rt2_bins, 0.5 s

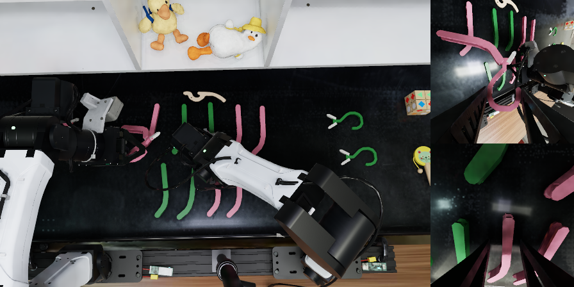R 197 -24 15, -2 -1 -100, 8 -100 1, 40. L 234 147 180, 10 -59 -80, -9 -81 58, 46. Camera 67 -9 891, 24 -2 -97, -2 -100 1

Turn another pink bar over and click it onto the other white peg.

0 128 128 128 127 128 129 255 128 128 128 128 128 128 255
